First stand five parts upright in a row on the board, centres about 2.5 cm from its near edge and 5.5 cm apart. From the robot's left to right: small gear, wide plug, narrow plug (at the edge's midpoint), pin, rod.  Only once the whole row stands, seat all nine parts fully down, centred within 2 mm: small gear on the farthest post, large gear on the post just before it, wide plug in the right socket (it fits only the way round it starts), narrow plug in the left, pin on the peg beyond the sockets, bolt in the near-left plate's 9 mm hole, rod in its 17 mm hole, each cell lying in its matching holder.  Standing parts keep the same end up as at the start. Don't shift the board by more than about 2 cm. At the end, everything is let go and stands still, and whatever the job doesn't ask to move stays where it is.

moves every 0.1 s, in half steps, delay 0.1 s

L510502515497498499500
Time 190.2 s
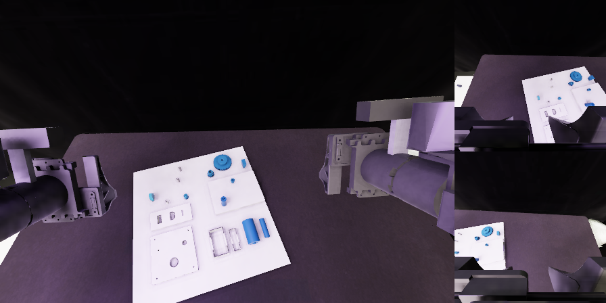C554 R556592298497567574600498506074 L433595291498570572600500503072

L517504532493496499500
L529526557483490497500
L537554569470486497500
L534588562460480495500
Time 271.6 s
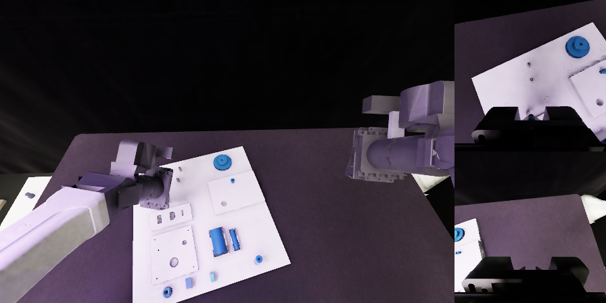C554 R572605305508582557599499489021 L455636302508588546598501482009

L486512502
L488504503
L489502505
L489502505
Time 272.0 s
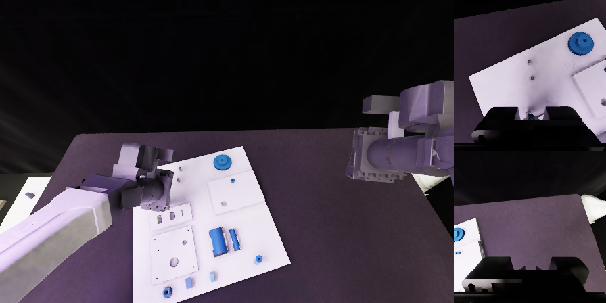C554 R572605305508582557599499489021 L455638302508589545598501482009

L488502503
L489502505
L493500503
L495500504
L497500504
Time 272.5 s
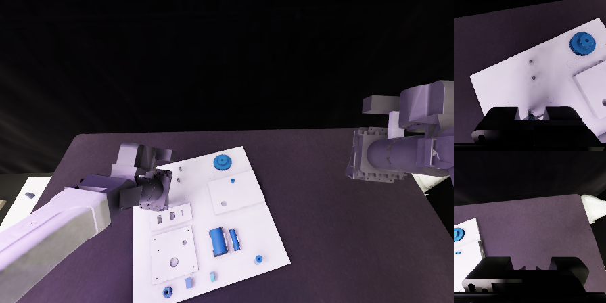C554 R572605305508582557599499489021 L454638302507589545598501483009

L497500504
L497500504
L497500504
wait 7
L499500503502500499491
L498502505
L498502510504498498491
L498502510
L498504510504498498491
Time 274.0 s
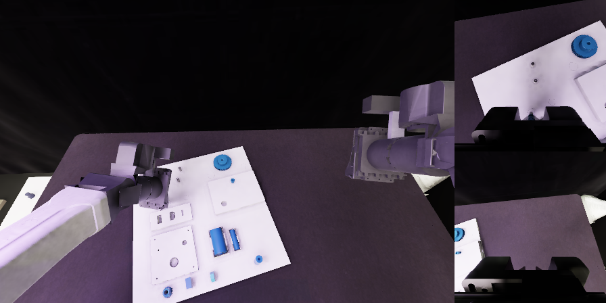C554 R572605305508582557599499489021 L454639303507588547599501483009

L496498511
L495498509
L495498509
L498500501498498501491
L500502496492500502491
L500502491486500502491
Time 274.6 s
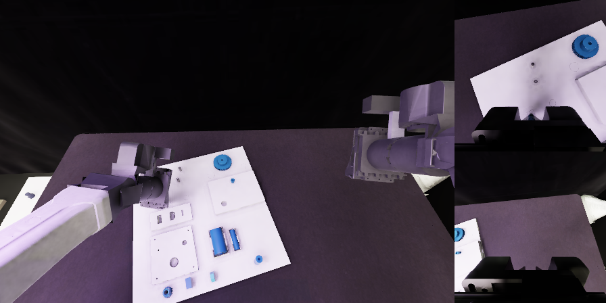C554 R572605305508582557599499489021 L454639304507589546599500483009

L501504488482500504491
L501502488487500502491
L501502488492500502491
L501502488
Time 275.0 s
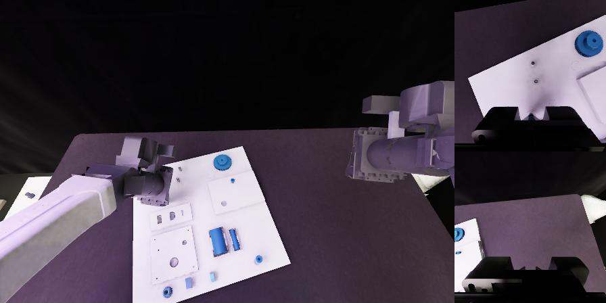C554 R572605305508582557599499489021 L454639304506591540599500483009

L501502488
L501502488
L501502488
L501502488
L501502493
L501502493
L501502493
L499502494
L499502494
L499502494
L499502494
L497502495
L497502495
L497502495
L500502496
L500502496
L498500496
L498502496
L498502496
L499500498
L500500500
L500500500500500500518
L500500500500500500518
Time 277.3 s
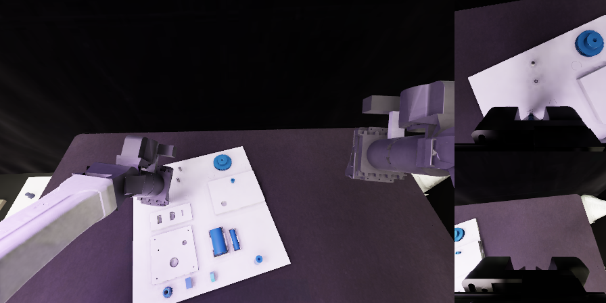C554 R572605305508582557599499489021 L454640304506592540599500483010

L500500500500500500517
L508490525512500497500
L509488529514500496500
L509488529514500496500
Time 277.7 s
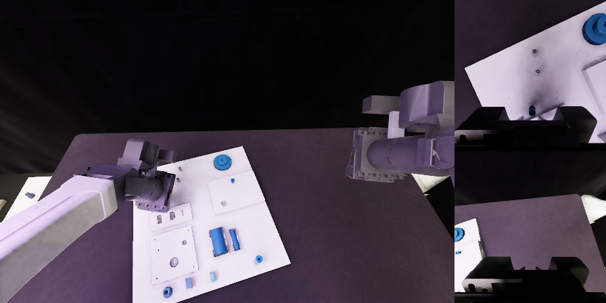C554 R572605305508582557599499489021 L452641299504594533599502484028

L508480525514500496500
L508472525515500495500
L506466522515500495500
L508458516515502495500
L509438518515502495500
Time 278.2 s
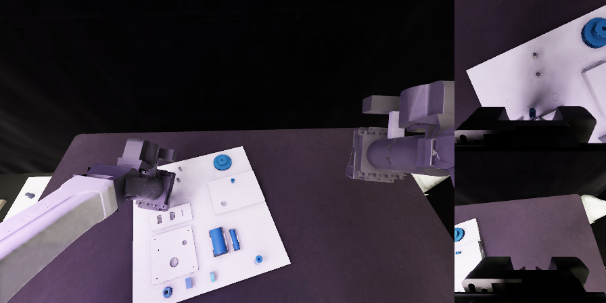C554 R572605305508582557599499489021 L453641300504594535599502484028

L509420518515502495500
L521410530517502494526
L538404553523504492526
L573414578529510491514
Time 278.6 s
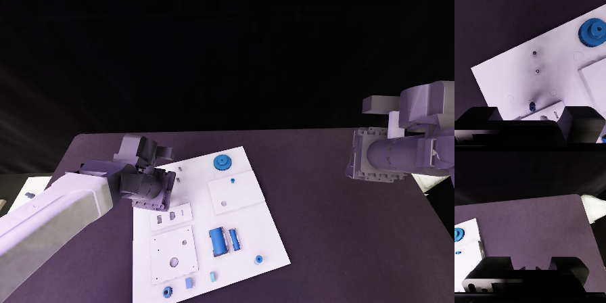C554 R572605305508582557599499489021 L453636299504594534599502484048

L602432593532514489500
L620458600532520487500
L621480597527522487500
L619486596527522487500
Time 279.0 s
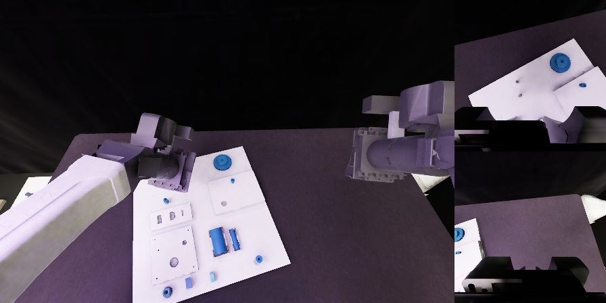C554 R572605305508582557599499489021 L467628312510588546597502475053

L620482598529522486500
L614486592527520487500
L608496584523520489500
L580508562518516491500
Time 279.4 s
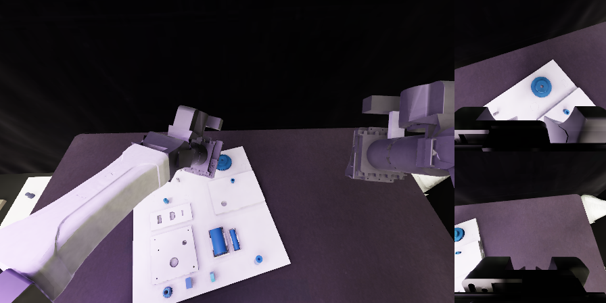C554 R572605305508582557599499489021 L484631326518582554594502466053

L555514545514512493500
L533502528512510492500
L523486525510508493500
L519480517508506494500
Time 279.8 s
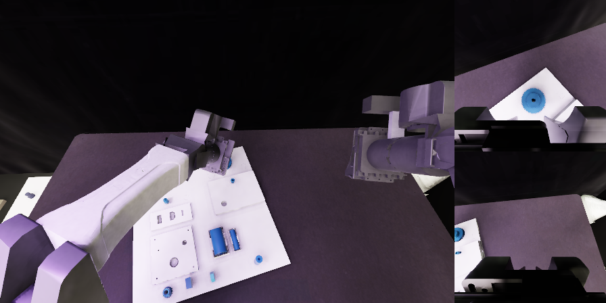C554 R572605305508582557599499489021 L491635331521579557593502463053

L518482514508506494500
L518482514508506494500
L518482514506506495500
L515486508505506496500
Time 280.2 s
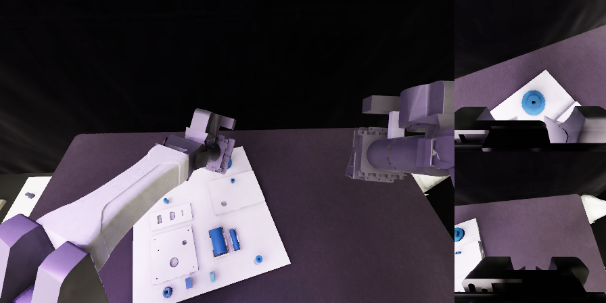C554 R572605305508582557599499489021 L491635332522578558593502462053

L513486509505504496500
L512490506
L509492505
L506494504
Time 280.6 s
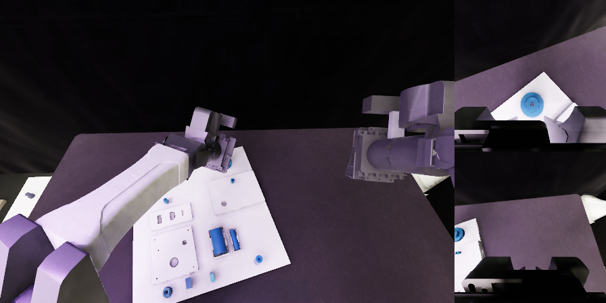C554 R572605305508582557599499489021 L492634332524577559592501461053

L504498503
hold
hold
L497504499
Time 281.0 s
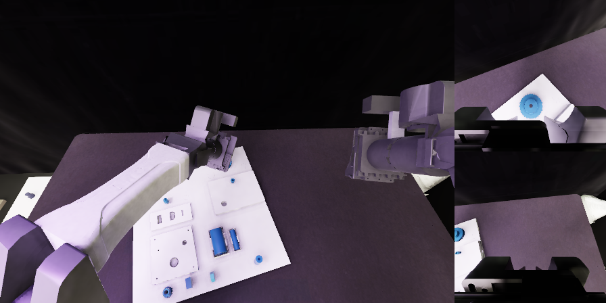C554 R572605305508582557599499489021 L493633333525576560592501460053

L497504499
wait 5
L501508506
L506516513496500502500
L509516524
L513512527
L511508523
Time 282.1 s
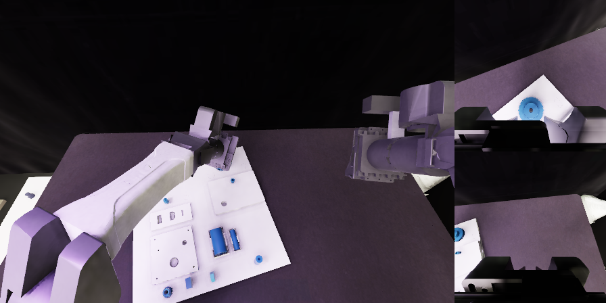C554 R572605305508582557599499489021 L494636336524577559592501460053

L509506520
L506506513
L503506507502500499500
L501508502
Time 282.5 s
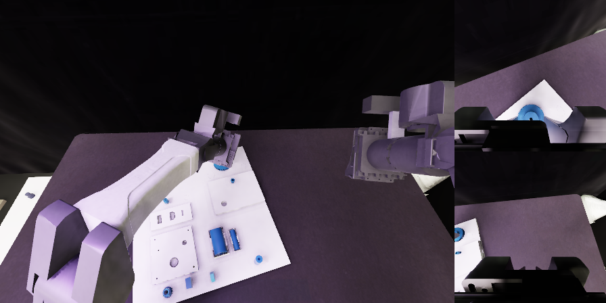C554 R572605305508582557599499489021 L496638339525577559592501460053

L500510500
L497516493
L495518489
L494518487495500503500
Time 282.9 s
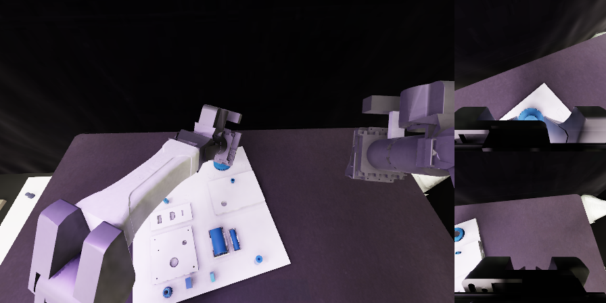C554 R572605305508582557599499489021 L497637341526575561592501460053

L494518487495500503500
L495518489495500503500
L496514491
L497508495
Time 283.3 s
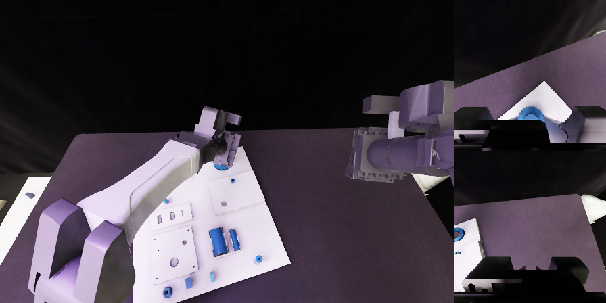C554 R572605305508582557599499489021 L496639340525576560592501460053

L497506495
L498504496
hold
hold
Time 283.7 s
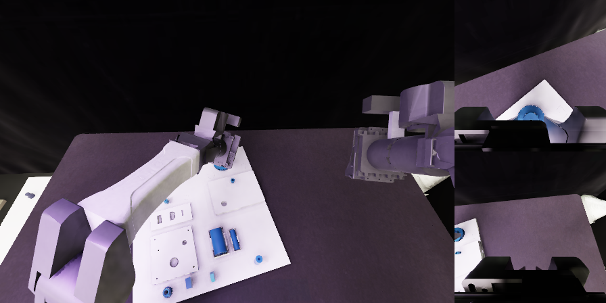C554 R572605305508582557599499489021 L496639339525576559592501460053

hold
L500500500500500500474
L500500500500500500474
L500500500500500500477
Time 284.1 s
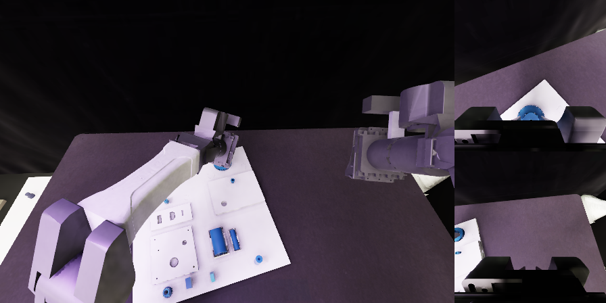C554 R572605305508582557599499489021 L496639339525576559592501460036

L500500500500500500487
L500500500500500500488
L500500500500500500488
hold
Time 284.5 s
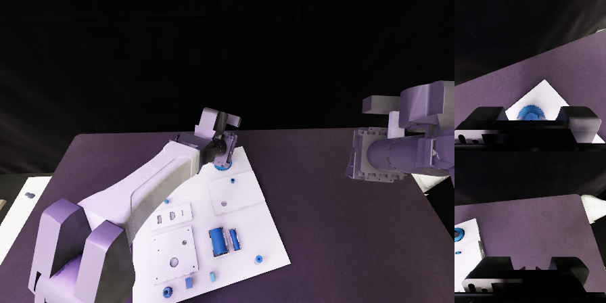C554 R572605305508582557599499489021 L496640339525576559592501460030

L501482502504500498490
L502464504507500497490
L500448500505500497490
L499432498
L473414490505494497490
L451398490509490496490
L420396480513484494490
L390402473515476495490
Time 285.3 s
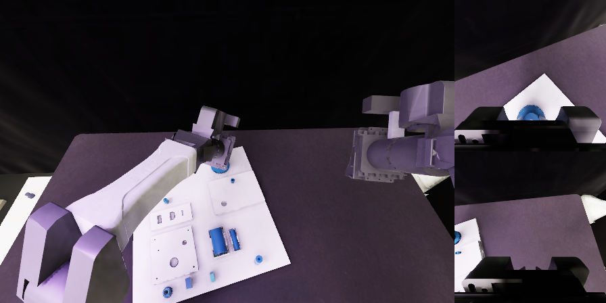C554 R572605305508582557599499489021 L493637335523580556592501461030

L383424472515474495490
L391442472514474496490
L413456475511478495490
L428462479509482496490
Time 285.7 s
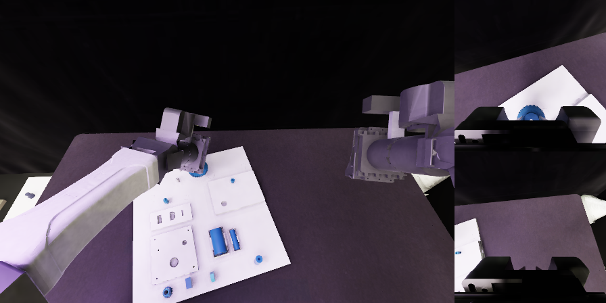C554 R572605305508582557599499489021 L475631328517578560596501471030

L441460488512486497490
L450458493514488496490
L461458496514490496490
L466460498514492496490
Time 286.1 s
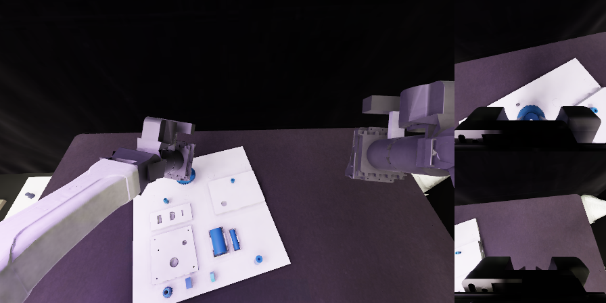C554 R572605305508582557599499489021 L466633324513579560597501477030

L472462502514494496490
L475464503512494497490
L479464503512496497490
L481464507514496496490
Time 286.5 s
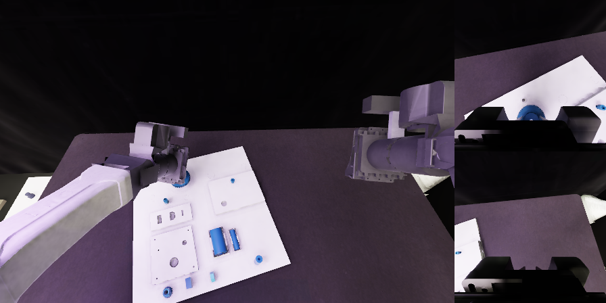C554 R572605305508582557599499489021 L462634322511579560598501480030

L486468507514498498490
L488472508512498497490
L490478507510498498490
L490486507510498498490
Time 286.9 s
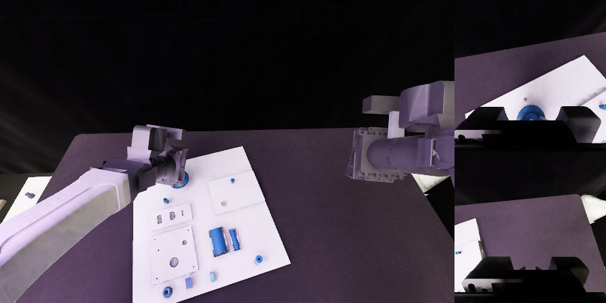C554 R572605305508582557599499489021 L461635322511578562598501480030

L489486505508498498490
L489486501
L489484501
L489486501
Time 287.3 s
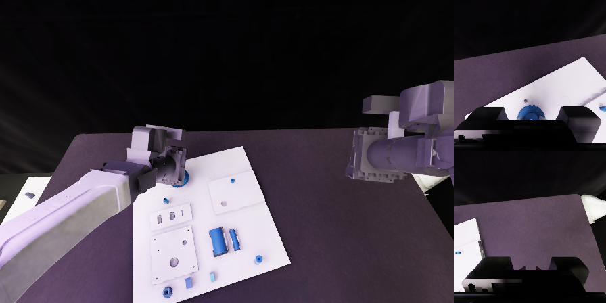C554 R572605305508582557599499489021 L462635323512577563598501480030

L489484501
L489486501
L489486501
L492486502
L495486504
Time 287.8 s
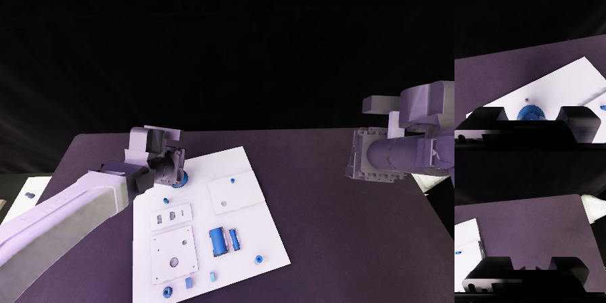C554 R572605305508582557599499489021 L460635322512577563598501481030

L500486504
L503486505
L503486505
L502488504
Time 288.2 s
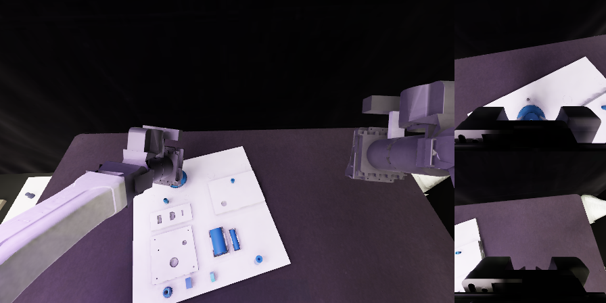C554 R572605305508582557599499489021 L460635322512576564598501481030

L502492504
L502494504
L502496504
L502498504
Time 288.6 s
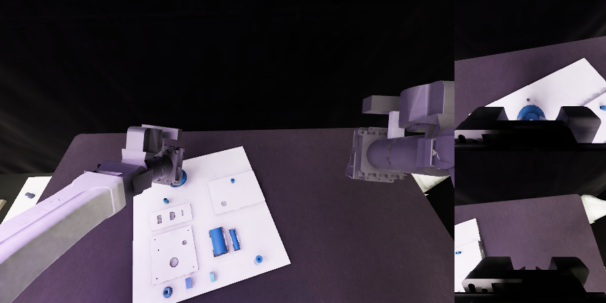C554 R572605305508582557599499489021 L460633323512576564598501481030

L502496504
L502498504
L502498504
L502498504
L502498504
L502496504
L502498504
L502498504
L502498504
L502498504
L502496504502500499490
L500498504
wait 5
L500504500
L499508498
L499514498496500502490
L499520494494500501490
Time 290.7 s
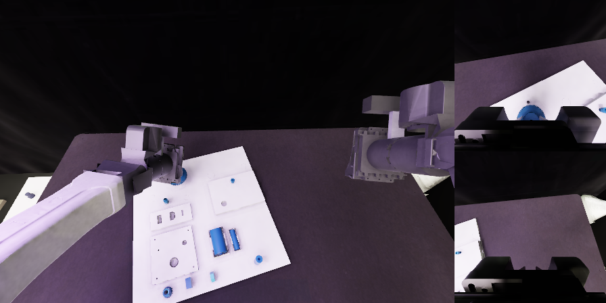C554 R572605305508582557599499489021 L460632324512575566598501481030

L498524492492500502490
L498528492492500502490
L498534492490500502490
L498540492490500502490
L498542492490500502490
L498544492490500502490
L499542494490500502490
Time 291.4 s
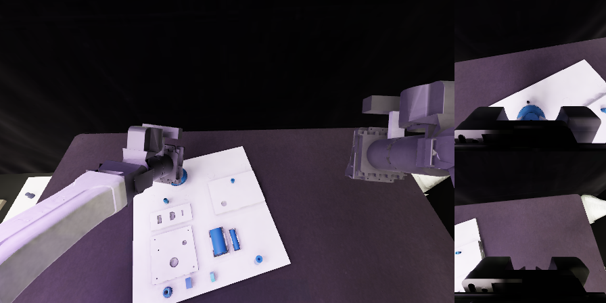C554 R572605305508582557599499489021 L460634324512575565598501481030

L499540494490500502490
L499536494490500502490
L498536492492500502490
L500536491492500502490
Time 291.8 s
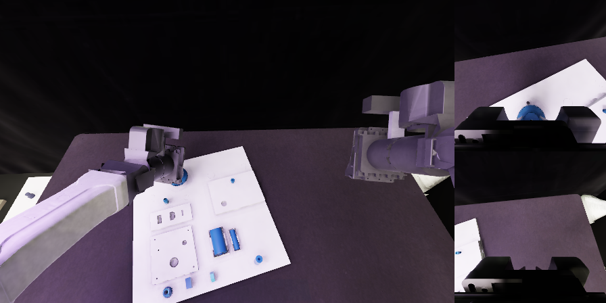C554 R572605305508582557599499489021 L460635324512575565598501481030

L499536489490500502490
L498536487489500501490
L498534487490500502490
L498534487490500502490
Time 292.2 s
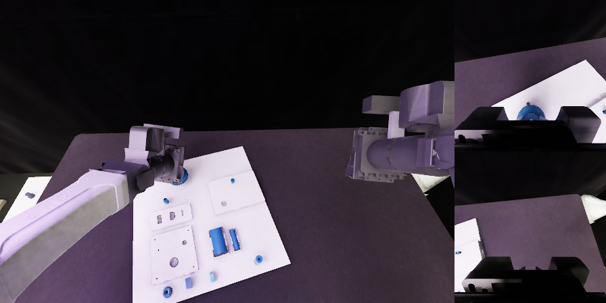C554 R572605305508582557599499489021 L460635325512575565598501481030

L498534487490500502490
L498532487490500502490
L498532486490500502490
L497532484490500502490
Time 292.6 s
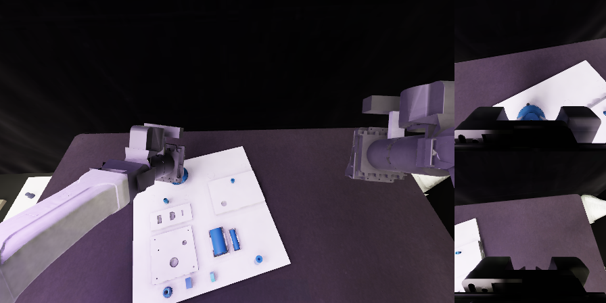C554 R572605305508582557599499489021 L461635325512575565598501481030

L497532484492500502490
L497532484490500502490
L497526484492500502490
L498518486494500501490
L498512487
L498504487497500499490
L499498489
L499492489500500500490
L498486486
L496480482
L498480481
L499480483
L497480484
L497480484
L497480484
L499480483
L499480489
L500480496
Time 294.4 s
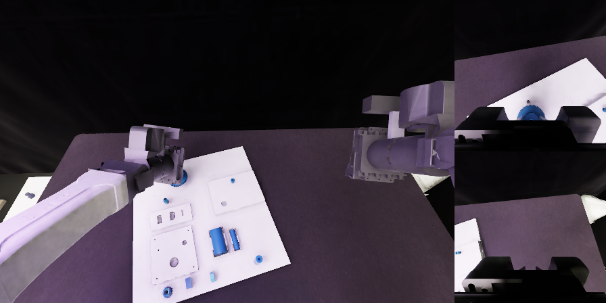C554 R572605305508582557599499489021 L460635323511577563598501481030

L501478502
L502482504
L500486504
L500490504
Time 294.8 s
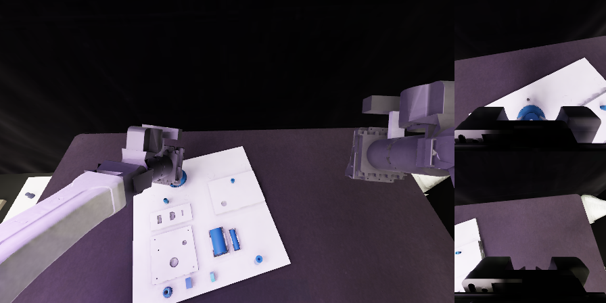C554 R572605305508582557599499489021 L460633322512576564598501481030

L502494504
L502498504
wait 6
L500504500
L499508498498500501490
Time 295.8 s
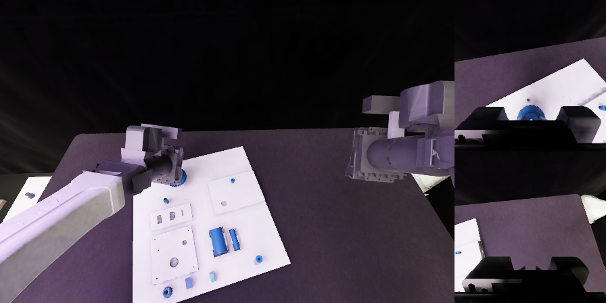C554 R572605305508582557599499489021 L460633323512576564598501481030

L498514496
L497520495494500501490
L499524494494500501490
L499528494492500502490
L499534494490500502490
L499538494490500502490
L499542494490500502490
L497546495488500503490
L497550495488500503490
